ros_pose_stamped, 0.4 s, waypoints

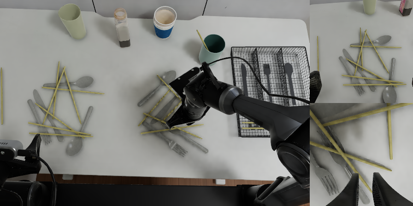R 226 -117 79, -2 -2 -100, 54 -84 1, 14. L 114 298 266, 83 0 -56, -2 -100 -4, 100. Camera -1 -1 845, 33 -1 -94, 1 -100 2
right_pose: {position: {x: 0.2256, y: -0.1171, z: 0.0793}, orientation: {x: 0.960, y: 0.280, z: -0.010, w: 0.007}}
right_gripper: {position: 0.0143}
left_pose: {position: {x: 0.1138, y: 0.2979, z: 0.2663}, orientation: {x: -0.884, y: 0.018, z: -0.468, w: 0.011}}
left_gripper: {position: 0.0998}

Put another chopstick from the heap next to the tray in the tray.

right_pose: {position: {x: 0.2290, y: -0.0491, z: 0.0782}, orientation: {x: 0.843, y: 0.538, z: -0.013, w: 0.009}}
right_gripper: {position: 0.0139}
left_pose: {position: {x: 0.1139, y: 0.2979, z: 0.2663}, orientation: {x: -0.884, y: 0.018, z: -0.468, w: 0.011}}
